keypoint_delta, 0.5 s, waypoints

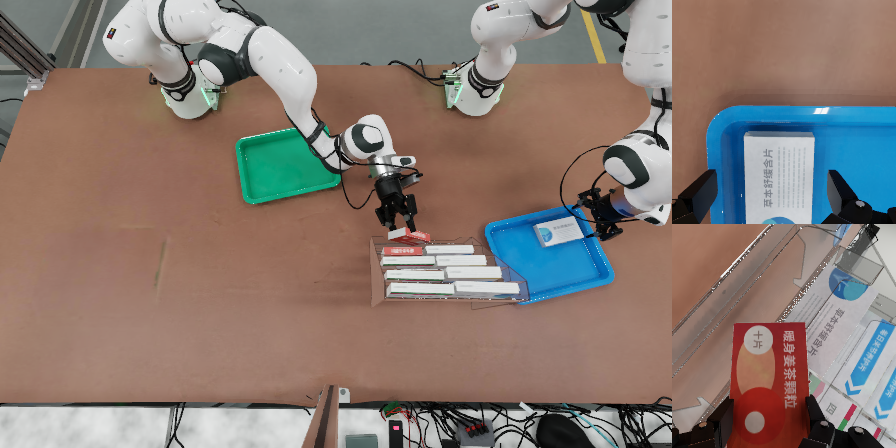R 185 930 304, 31 23 -92, 60 -80 0, 60. L 740 978 351, 1 100 2, 24 2 -97, 89. Camera 1052, -1 94 34, 100 1 0

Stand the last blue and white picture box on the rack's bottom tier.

R502525493527462499479527501 L511544502497499497501502498
